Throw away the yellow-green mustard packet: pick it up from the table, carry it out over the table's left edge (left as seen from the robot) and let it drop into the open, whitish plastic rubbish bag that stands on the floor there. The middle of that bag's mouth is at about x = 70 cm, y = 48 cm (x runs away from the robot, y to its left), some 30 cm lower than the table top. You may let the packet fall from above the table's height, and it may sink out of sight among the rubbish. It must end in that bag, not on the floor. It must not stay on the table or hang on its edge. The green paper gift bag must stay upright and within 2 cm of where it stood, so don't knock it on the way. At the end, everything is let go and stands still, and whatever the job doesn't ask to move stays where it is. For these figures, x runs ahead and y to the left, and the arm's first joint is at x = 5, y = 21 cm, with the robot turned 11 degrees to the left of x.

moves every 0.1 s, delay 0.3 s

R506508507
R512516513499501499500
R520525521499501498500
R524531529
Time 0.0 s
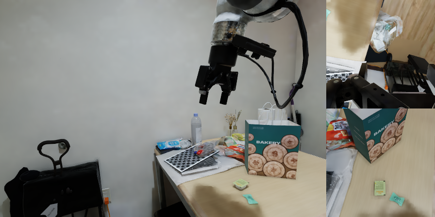C508 R534517370481598507417488445088e623438274

R526533532501500498500
R527534533501500497500
R527534533501500497500
R526533532501500497500
R526534532501500497500
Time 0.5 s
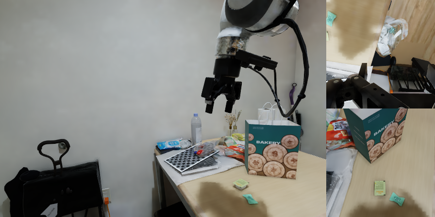C508 R542529378484599505416488447088e620438279

R526534532501500497500
R525534532501500497500
R526534532501499497500
R526535532501499497500
R526534532501499497500
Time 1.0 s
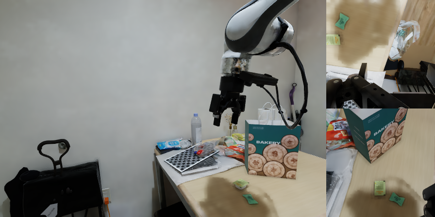C508 R551540387486599503415490449088e617438286

R525535532501500496500
R525535532501500496500
R524534533501500496500
R523534534501499497500
R523535535501499497500
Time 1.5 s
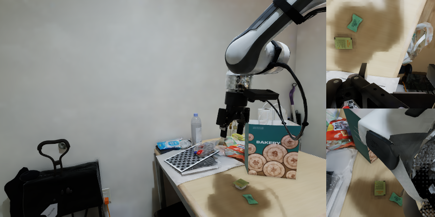C508 R560553395490599502414492450088e612439295

R522535535501499497500
R521536534500500497500
R521537534
R520537534500500497500
R519539533
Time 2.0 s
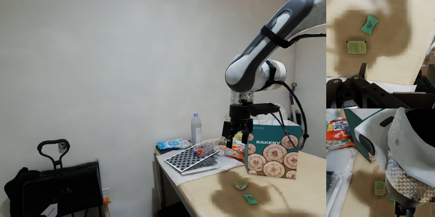C508 R568567404494600501413495451088e607442306

R517540532500500498500
R516541531
R515542530500501499500
R514543529500501499500
R513541528501501498500
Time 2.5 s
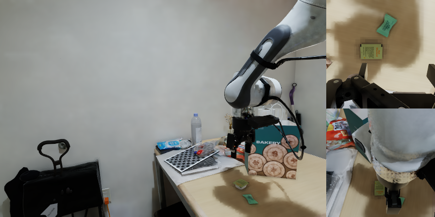C508 R577583412498600500412498452088e602449319

R509531524
R506527520
R504522517
R503519516
R503517515
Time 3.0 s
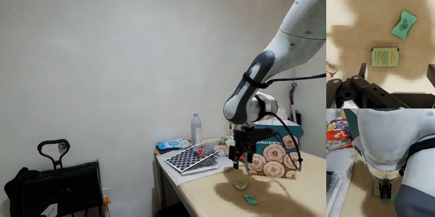C508 R581596417501600499411501454088e599455328

R502514514
R501512512
R499510511
R498510510
R498510510
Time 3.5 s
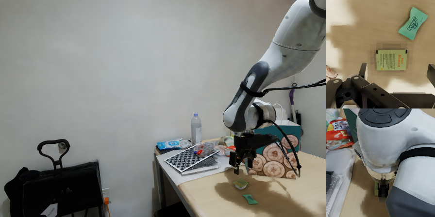C508 R583602419502600499411501454088e597459332

R498510510
R498507509
R498504509
R498502509
R498500509
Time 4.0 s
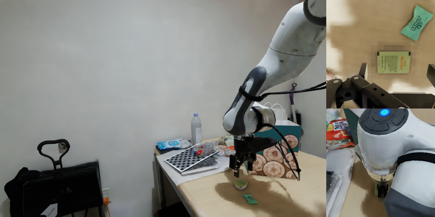C508 R583606419502600499411501454088e596461334

R498500509
R499500507
R500501505
R499501502
hold
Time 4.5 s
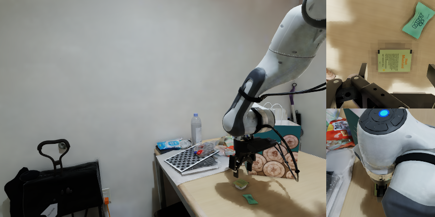C508 R582606421500600500412500453088e597462335

hold
hold
hold
hold
hold
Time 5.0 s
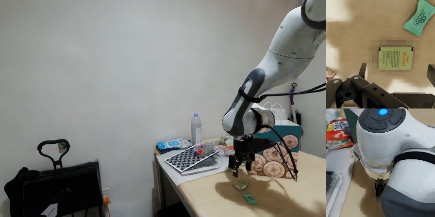C508 R582606421500600500412500453088e597463336

R500507501
R499514503
R499521503
R499524503
R499523503
R499518503
R500513503
R500510503
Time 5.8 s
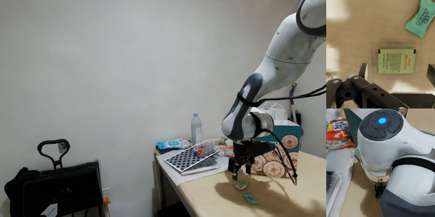C508 R582612421500600500412500453088e596465338

R500509502
R500508502
R500508502
R500508502
R500506501
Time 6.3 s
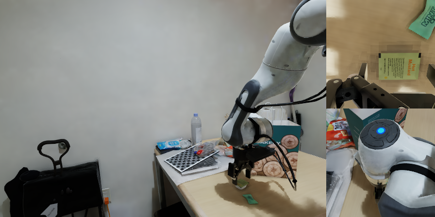C508 R582616422501600500412501453088e595468341

R500505501
R499503501499499501460
R499501501500499501460
R500501501500499501460
R500500501500499500460
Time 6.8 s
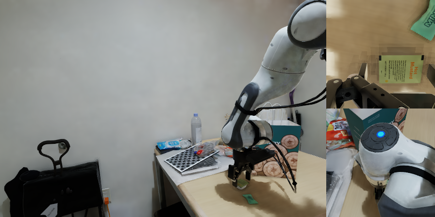C508 R582618422500600500412500453085e595469342

R500500501500500500460
R500501500500500500460
R500501499499500500460
R500501499499500500460
hold
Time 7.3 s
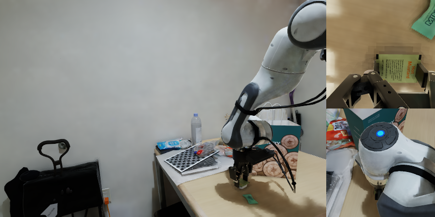C508 R582618422500600500412500453055e595470342

hold
hold
hold
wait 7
R498489499
R496477498
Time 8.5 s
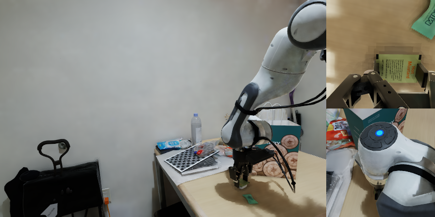C508 R582618422500600500412500453055e595470342

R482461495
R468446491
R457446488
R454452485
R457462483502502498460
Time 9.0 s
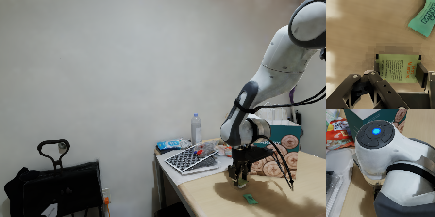C508 R578614422499600498412498452055e594468340

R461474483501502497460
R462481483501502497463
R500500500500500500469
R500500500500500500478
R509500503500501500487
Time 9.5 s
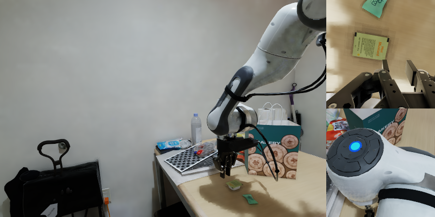C508 R559603418498600498413497450023e591463334

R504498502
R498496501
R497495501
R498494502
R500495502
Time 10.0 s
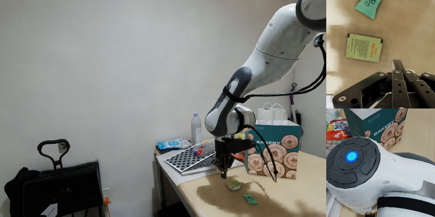C508 R559605417498600497413497450000e590463334

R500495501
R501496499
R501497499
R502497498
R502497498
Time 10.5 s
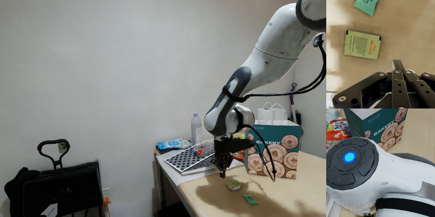C508 R558604418498600498413497450000e590463334

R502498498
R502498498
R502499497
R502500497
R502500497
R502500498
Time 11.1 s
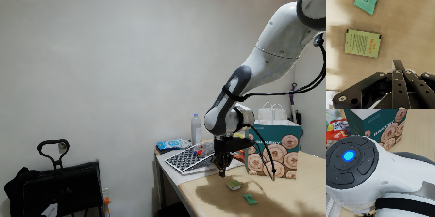C508 R558603418498600498413497450000e590463334

hold
hold
hold
hold
hold
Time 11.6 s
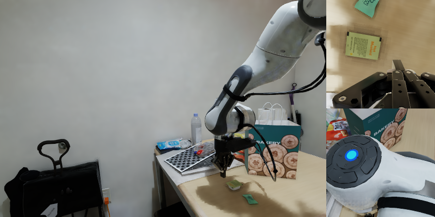C508 R559603418498600498413497451000e591463333

R507500503501503499540
R516499505501506499540
R523499507501508499540
R526499507502509499540
R523500506502508499540
R519500506502508500540
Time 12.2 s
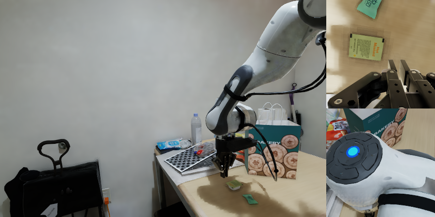C508 R562603418499600498411498455021e591462333

R514501506502506500540
R509501505502504501539
R506502505502503501529
R506504505502503501520
R506505505502503501511
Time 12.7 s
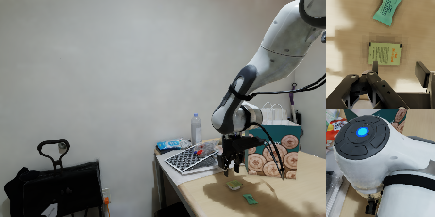C508 R570603420501600499407500463068e592462333

R507506506502503501500
R507507507502503501500
R505506507502502502500
R502506506502501502500
R499506506502501502500
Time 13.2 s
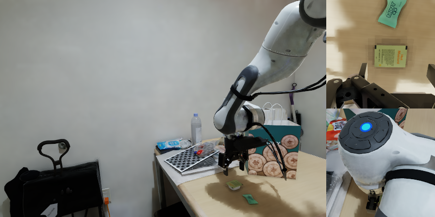C508 R573603420501600498406501466088e593462334

R498505506
R497505506
R497505506
R497505504
R497505503
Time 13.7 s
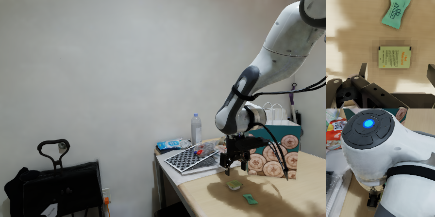C508 R574603420501600499406501467088e593462334

R498505502
R499503502
R499501502
hold
R499499502
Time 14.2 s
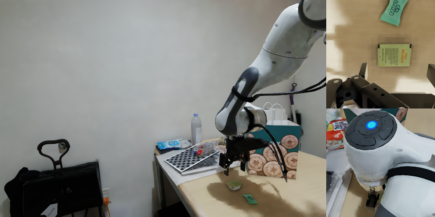C508 R573605421500600500405500468088e593462334

R499499502
R499499502
hold
hold
hold
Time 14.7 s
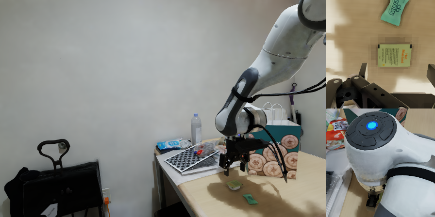C508 R573605421499600501406500467088e593463335

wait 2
R501508499
R501516500
R501522500
R500525502
R500523503
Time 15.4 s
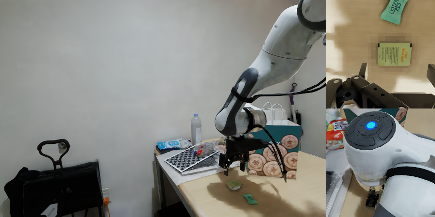C508 R573607421499600500406499467088e593464336

R499518503
R499513504
R499510504
R499509503
R500508503
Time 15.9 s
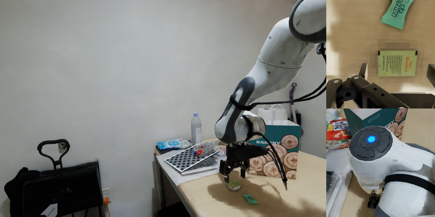C508 R574614421500600499406499467088e592468339

R500508503
R500507503
R499505503
R499504502
R499502502502500500460
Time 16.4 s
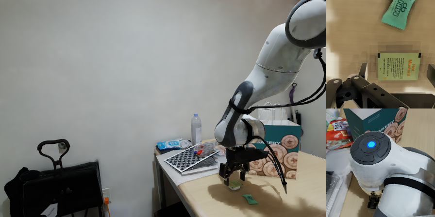C508 R574617421500600499406499467088e591470340

R500501502502500500460
R500500502502500500460
R500500501501500500460
R500500500501500500460
R500500500501500500460
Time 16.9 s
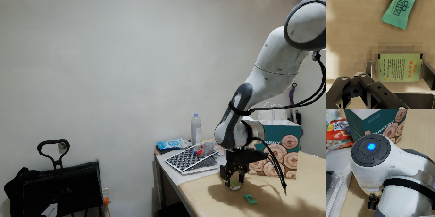C508 R573618422500600500406500467060e591470341

R500500499501500500460
R500500498500500500460
R501500498
R501500497
R501500497
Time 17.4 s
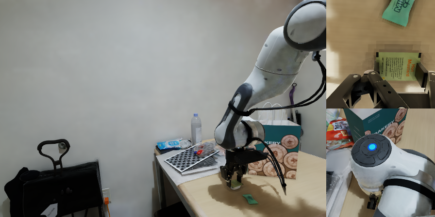C508 R573618422499600501406500467055e591470341

R501500498
R501500498
R501500498
R501500498
R501500498
R501500498
R501500498
R501500498
R501500498
R501500498
R501500498
R501500498
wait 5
R498488500
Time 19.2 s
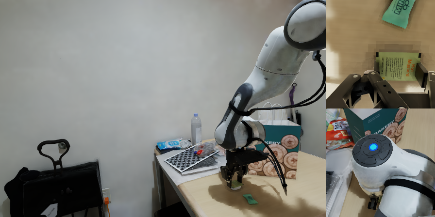C508 R574618421499600500406500467055e591469339

R496475499
R481459496
R465444493
R454446490
R451454487
R454466487500501497490
R472479491500502497490
R473486494500502496490
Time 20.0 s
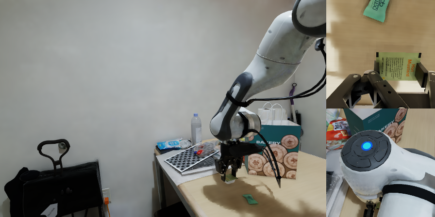C508 R561605419497600501406497465055e590464335

R471488495500502496490
R463488495500502496490
R468488499501502497490
R464489500501502497490
R462492500501502497490
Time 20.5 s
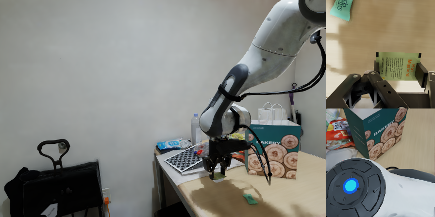C508 R547602413497600500406498465055e586462329

R457494500500502497490
R465495503500502497490
R462499503501502497490
R459502503501502497490
R453503502501502497490
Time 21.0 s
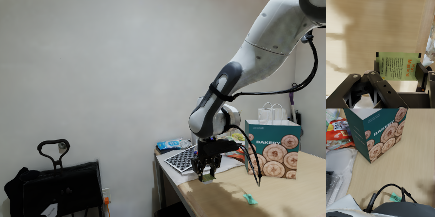C508 R534600408497600500406497465055e581463327

R462502503501502497490
R460503503501502497490
R458504503501503497490
R453505502501503497490
R461504504501502497490
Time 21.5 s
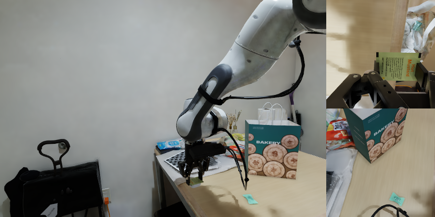C508 R522602405497600500406497465055e577466327

R459505503501502497490
R457506503501502497490
R455506503501502497490
R461505504501502497490
R464505505501502497490
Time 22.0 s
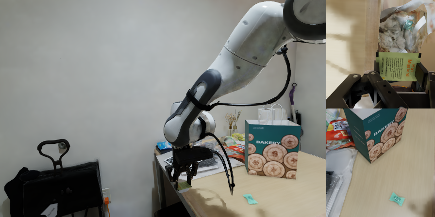C508 R507604401497600499406497465055e571471326

R469505506502502497490
R471504506502502497490
R474503506502502497490
R478501506501502497490
R480500506501502497490
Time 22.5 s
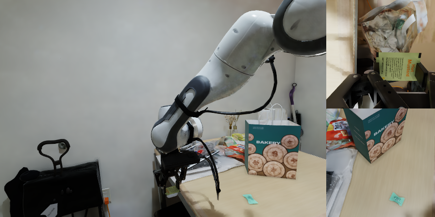C508 R498607400497600499406497465055e567476326

R482499507501502497490
R483499507502502497490
R483500506502502497490
R484500505502502497490
R486500505502502497490
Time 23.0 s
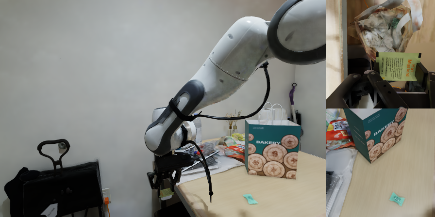C508 R493608399497600499406497465055e564479327

R488499506502502497490
R491498507502502497490
R492497508501502497490
R493497508501502497490
R494496508502502497490
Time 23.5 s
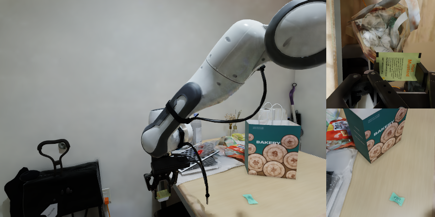C508 R490609398497600499406497465055e563481327

R494497508502502498490
R494497506
R496498503
R498499502
R500499500
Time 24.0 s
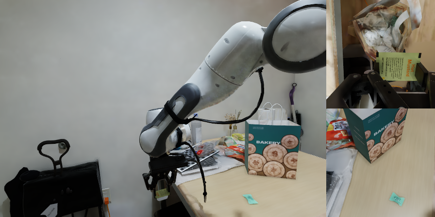C508 R489608400499600500406500467055e562482327

hold
hold
hold
hold
hold
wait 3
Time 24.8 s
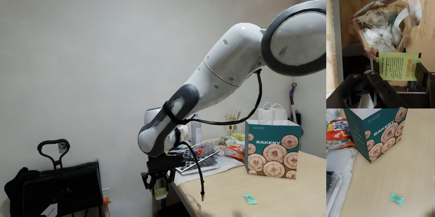C508 R488608400500600501406500467055e562483327

hold
R501500499500500500534
R501500499500500500534
R501500499500500500534
R501499499500500500525
R501499499500500500516
R500499499500500500507
hold
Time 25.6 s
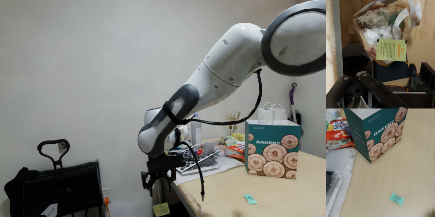C508 R488608400500600501406500467085e562483327

hold
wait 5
R501488500
R501476500
R501462500
R501453499
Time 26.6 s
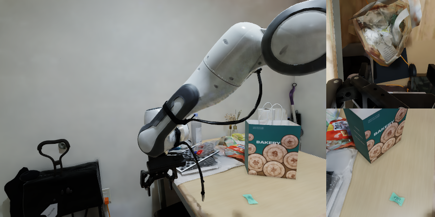C508 R488607400500600501406500467088e562481326

R502457498
R503466497
R504482497
R503494498
R503501499
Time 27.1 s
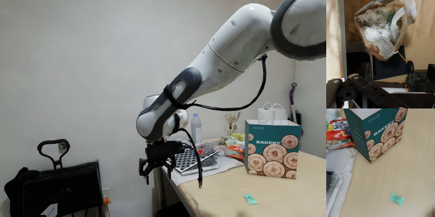C508 R487593401499600501406499467088e565476324

R502504500
R501503500
R500502501
hold
hold
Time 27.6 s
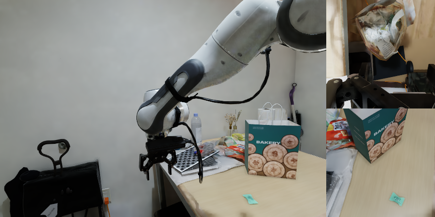C508 R489591400499600501406500467088e566474323

hold
hold
R499501501
R499501501
R499501501
R498501501
R498501501
R499501501
R499501501
R499501502
R498500502
R498500502
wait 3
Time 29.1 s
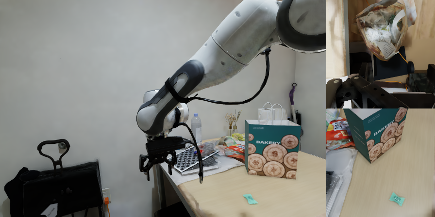C508 R488591400500600501406500467088e566474323

hold
hold
hold
hold
hold
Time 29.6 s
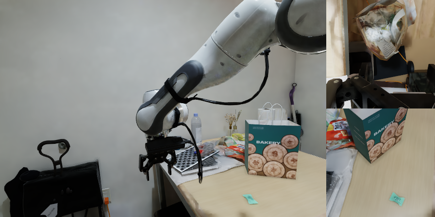C508 R488591400500600501406500467088e565474324

done
